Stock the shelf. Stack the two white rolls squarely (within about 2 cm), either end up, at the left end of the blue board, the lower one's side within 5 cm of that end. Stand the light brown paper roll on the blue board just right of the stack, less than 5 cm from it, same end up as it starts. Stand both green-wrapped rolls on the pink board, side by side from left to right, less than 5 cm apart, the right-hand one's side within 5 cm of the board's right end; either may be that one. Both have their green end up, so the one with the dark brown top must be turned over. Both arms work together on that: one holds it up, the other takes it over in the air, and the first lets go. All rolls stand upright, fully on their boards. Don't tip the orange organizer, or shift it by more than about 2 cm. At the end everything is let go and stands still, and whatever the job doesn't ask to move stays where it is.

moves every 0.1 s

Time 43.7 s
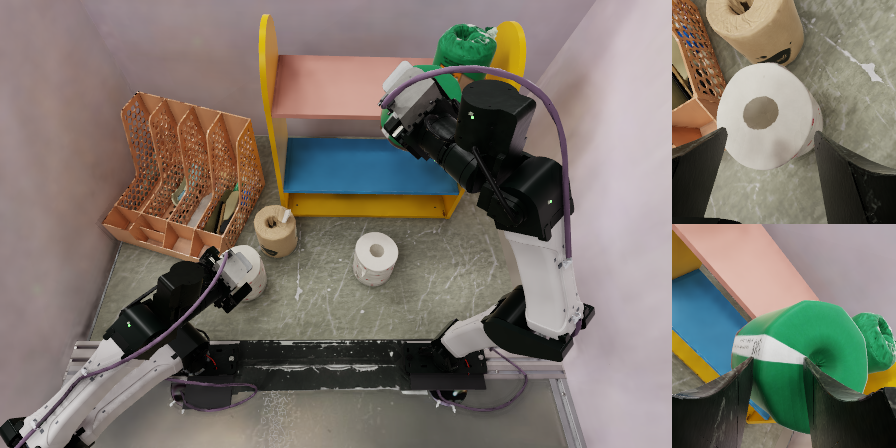C559 R532602366456518588563437545039 L448697335545548575569535436072

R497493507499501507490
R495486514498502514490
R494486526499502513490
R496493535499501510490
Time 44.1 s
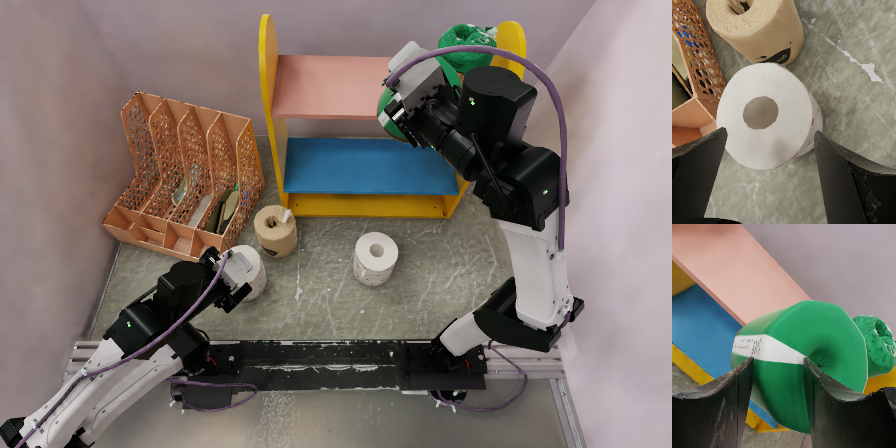C559 R531599371458515589570443543039 L448697335545548575569535436072

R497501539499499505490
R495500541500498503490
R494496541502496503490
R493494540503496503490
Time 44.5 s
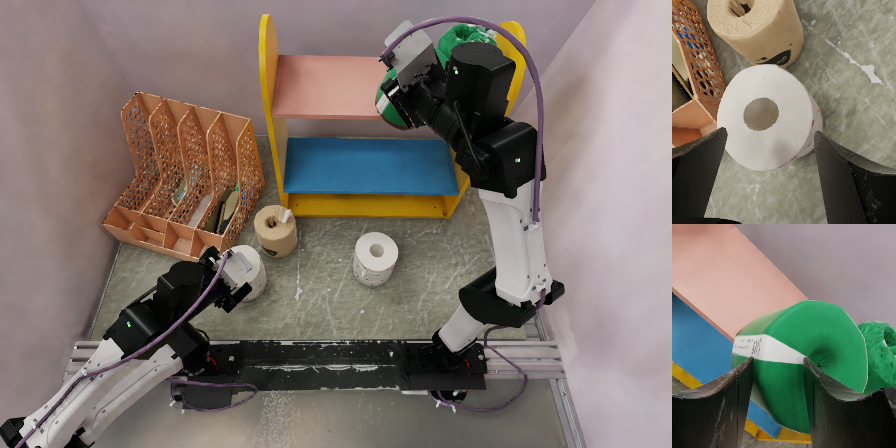C559 R531602385460518590572446543039 L448697335546547575569535436072

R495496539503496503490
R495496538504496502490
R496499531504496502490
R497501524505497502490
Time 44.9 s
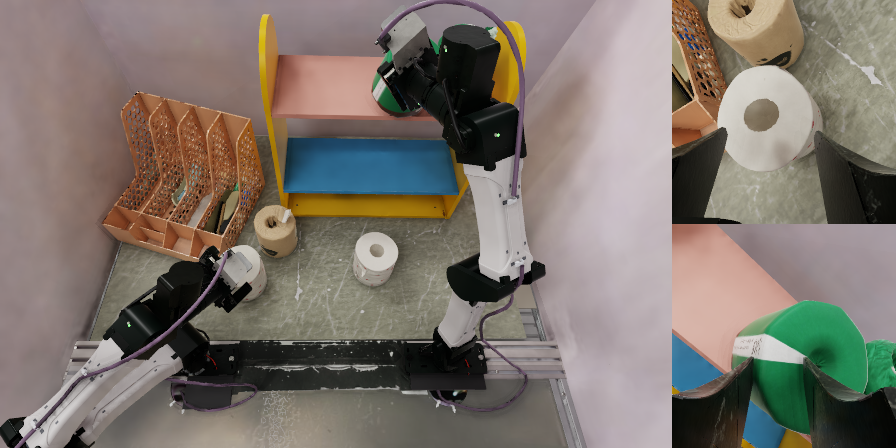C559 R530604397459517589573447544039 L448697335546547575569535436072

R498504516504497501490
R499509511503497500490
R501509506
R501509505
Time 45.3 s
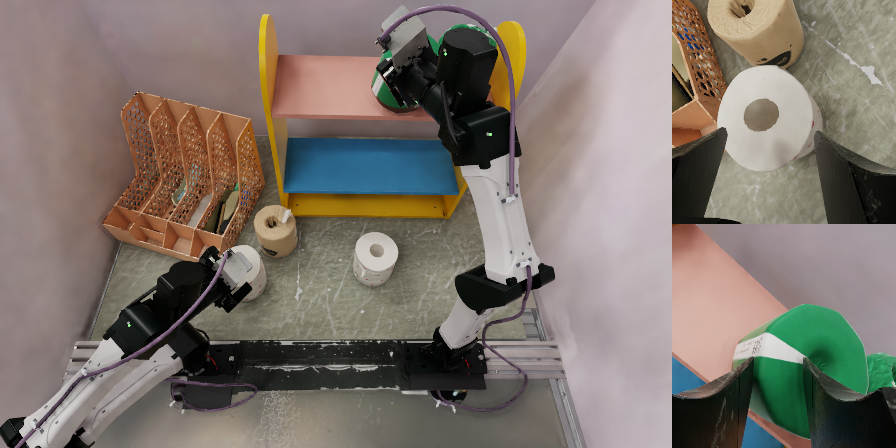C559 R529604400457512589573447542038 L448697335546547575569535436072

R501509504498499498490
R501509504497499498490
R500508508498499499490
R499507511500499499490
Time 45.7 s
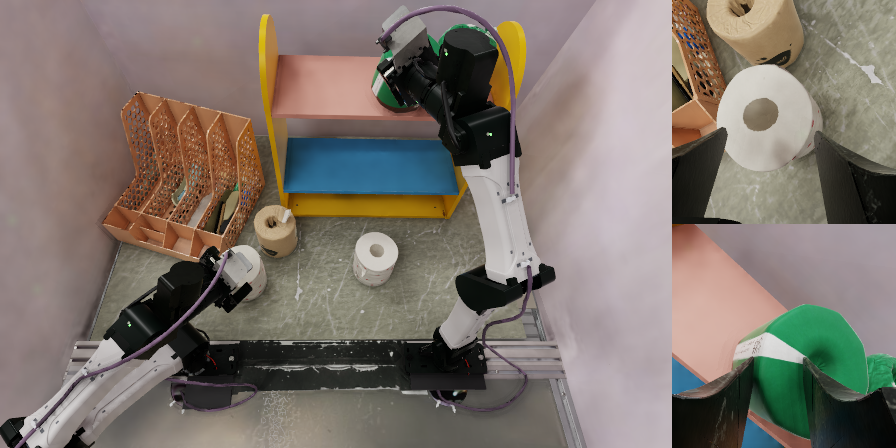C559 R529604400456511589573447543038 L448697335546548575569535436072

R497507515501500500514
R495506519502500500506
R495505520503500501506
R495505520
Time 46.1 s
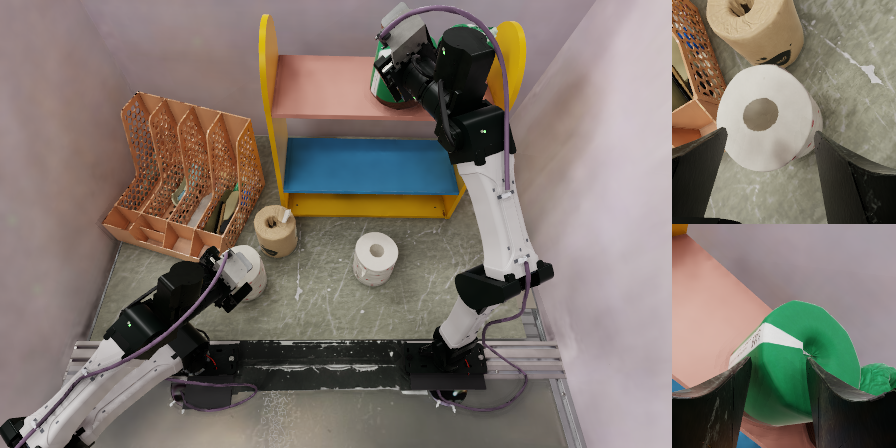C559 R528603403456507590574446540044 L448697335546548575569535436072

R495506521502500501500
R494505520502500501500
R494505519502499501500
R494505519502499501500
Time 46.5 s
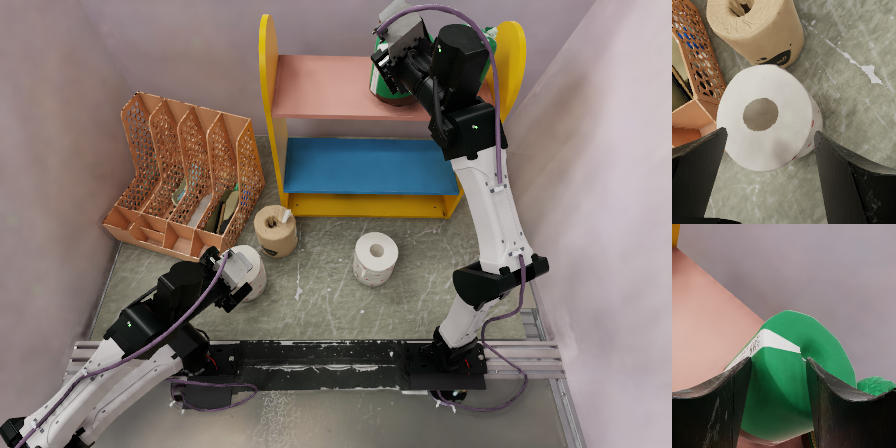C559 R527602408456501590575446537044 L448697335546548575569535436072

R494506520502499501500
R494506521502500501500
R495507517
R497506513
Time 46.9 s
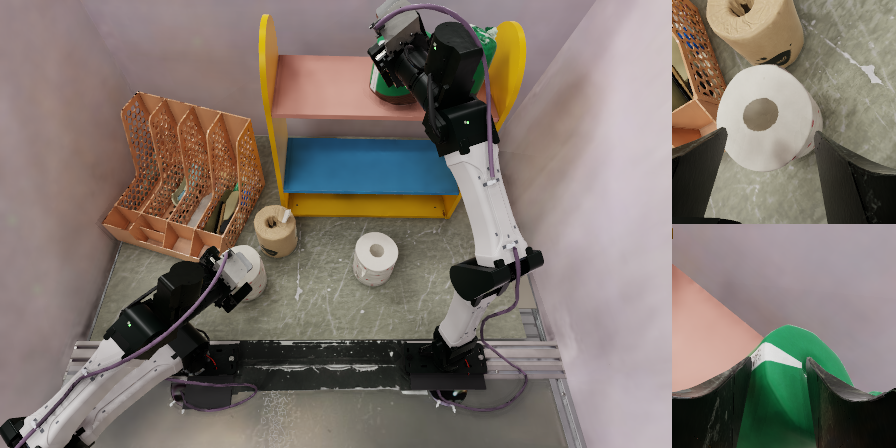C559 R526601412456497590576446536044 L448697335546548575569535436072

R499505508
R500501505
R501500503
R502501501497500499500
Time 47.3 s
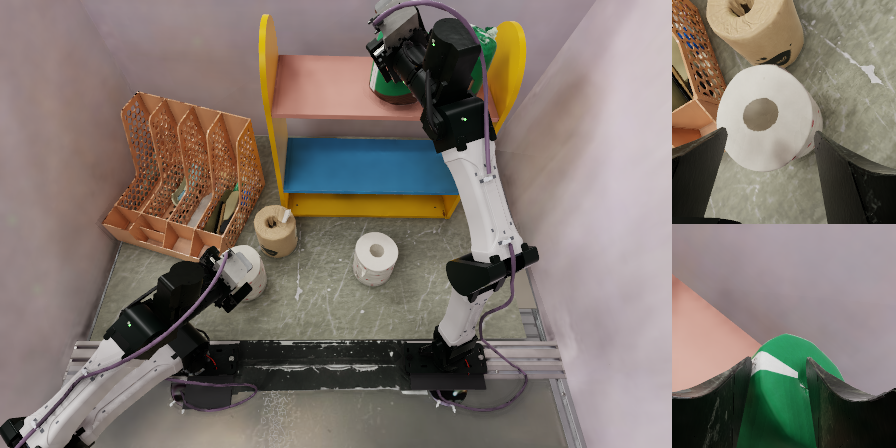C559 R525599413456494590577446534044 L448697335546548575569535436072

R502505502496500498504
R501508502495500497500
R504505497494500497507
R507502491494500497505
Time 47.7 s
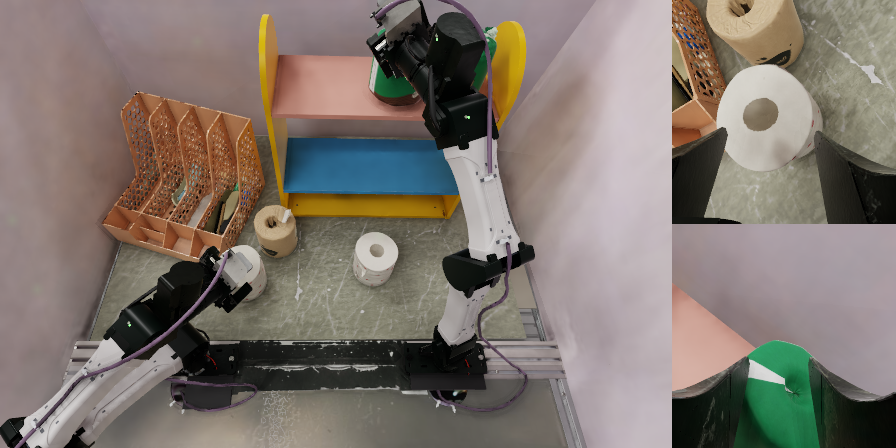C559 R525595412456493590577446533050 L448697335546548575569535436072

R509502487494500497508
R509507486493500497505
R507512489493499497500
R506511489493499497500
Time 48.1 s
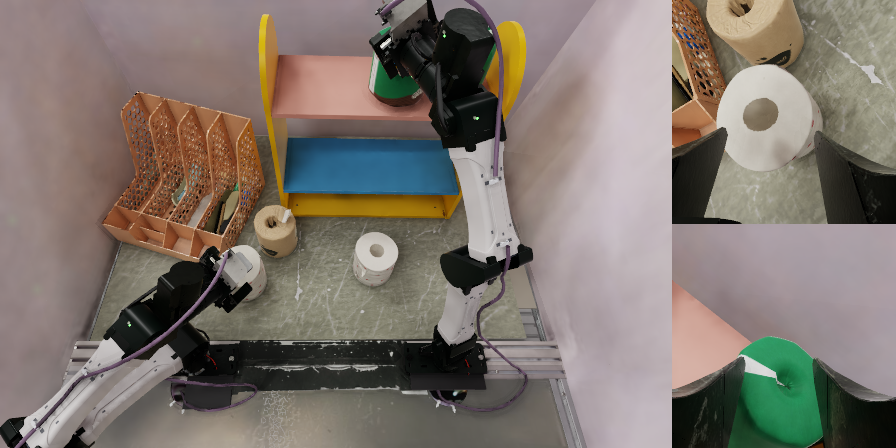C559 R527594410456495590577446534056 L448697335546548575569535436072

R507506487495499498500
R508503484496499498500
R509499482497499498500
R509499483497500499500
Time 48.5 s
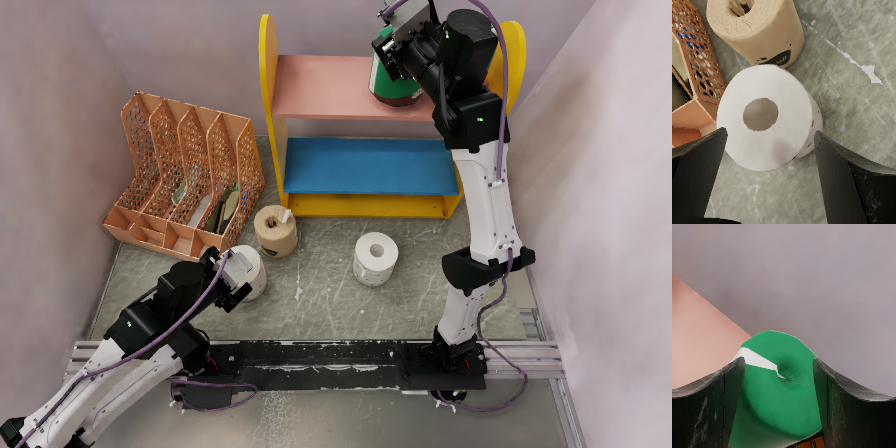C559 R528594408456496590577446535056 L448697335546548575569535436072

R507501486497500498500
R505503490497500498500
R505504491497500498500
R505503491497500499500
